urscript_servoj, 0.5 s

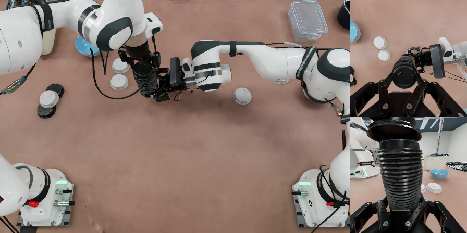R joints -6 95 79 -99 56 186 -151, 409 151 80, -1 97 -26, 100 1 -1, 84. L joints -40 6 -3 -119 -3 124 -29, 406 143 228, -3 -3 -100, -22 -97 4, 74. Camera -97 15 1034, 36 1 -93, 0 -100 -1
servoj([-0.0982, 1.6576, 1.3777, -1.7216, 0.9818, 3.2422, -2.6364]) # right
rq_move(13) # right
servoj([-0.7042, 0.0990, -0.0561, -2.0839, -0.0442, 2.1645, -0.5003]) # left
rq_move(42) # left

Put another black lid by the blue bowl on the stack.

rq_move(45) # right
servoj([-0.7143, 0.1100, -0.0567, -2.0694, -0.0011, 2.1609, -0.5591]) # left
rq_move(156) # left
